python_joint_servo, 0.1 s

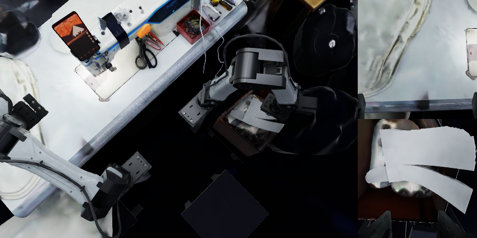R joints -142 102 42 -26 -3 -66, -207 -384 -39, -3 -10 -99, -97 -24 5, 43. L joints 12 78 98 -82 6 12, 284 253 308, 47 -1 -88, -2 -100 0, 98. Camera -117 42 1075, 13 -12 -98, -70 -72 0
right.servo_j([-2.477, 1.774, 0.736, -0.447, -0.060, -1.149])
right.gripper.move(0.043)
left.servo_j([0.212, 1.355, 1.703, -1.435, 0.106, 0.211])
left.gripper.move(0.098)

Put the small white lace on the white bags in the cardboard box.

right.servo_j([-2.497, 1.707, 0.768, -0.589, -0.111, -1.192])
right.gripper.move(0.044)
